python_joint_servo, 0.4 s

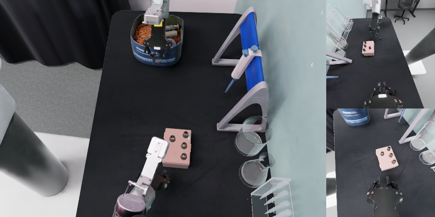R joints 76 41 -97 -79 54 23 34, 492 -62 85, 17 62 -77, 96 -26 0, 24. L joints -97 60 115 -73 -44 -2 -69, 444 290 156, 0 -56 -83, -100 0 0, 10. Camera 533 -286 888, -6 48 -88, 99 12 0
right.servo_j([1.326, 0.722, -1.694, -1.379, 0.948, 0.397, 0.589])
right.gripper.move(0.024)
left.servo_j([-1.702, 1.054, 2.016, -1.273, -0.762, -0.041, -1.205])
left.gripper.move(0.010)

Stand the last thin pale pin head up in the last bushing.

right.servo_j([1.498, 0.565, -1.828, -1.389, 0.717, 0.694, 0.792])
left.servo_j([-1.798, 1.069, 2.072, -1.231, -0.508, -0.288, -1.373])
left.gripper.move(0.009)
